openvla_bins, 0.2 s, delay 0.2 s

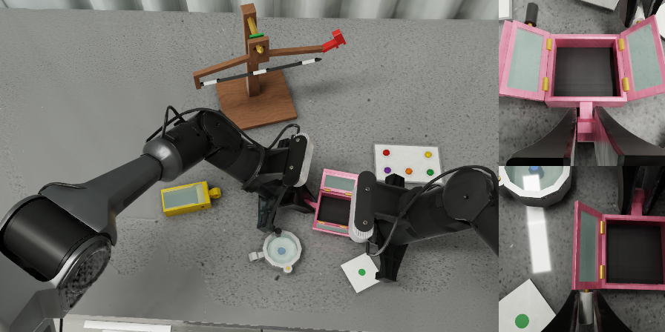R 171 102 705, -42 32 85, 22 -88 43, 9. L 87 58 754, 70 47 53, -24 86 -45, 12. Camera 715, -4 -47 -88

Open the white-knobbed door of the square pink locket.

128 128 128 128 128 129 63 128 128 128 127 128 129 0
